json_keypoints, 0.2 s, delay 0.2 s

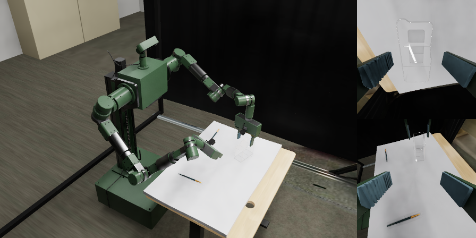R 630 -145 194, 15 72 -67, 95 -30 -10, 86. L 715 113 124, -1 0 -100, -96 29 1, 86. Base. Head 0 50. Camera 1131 -1347 1280, -43 71 -56, 86 52 0
{"right": {"points": [611.9, -231.5, 274.5, 580.2, -129.0, 199.0, 680.8, -160.3, 188.5]}, "left": {"points": [715.2, 112.5, 244.4, 663.9, 128.3, 124.7, 765.2, 97.8, 124.1]}, "base": [0.0, 0.0, 0.000], "head": [0.000, 0.878]}

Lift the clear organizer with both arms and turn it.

{"right": {"points": [623.9, -217.4, 261.5, 591.3, -114.7, 186.9, 692.2, -143.2, 177.9]}, "left": {"points": [714.8, 110.0, 224.9, 663.4, 125.9, 105.3, 764.7, 95.2, 104.6]}, "head": [0.000, 0.876]}
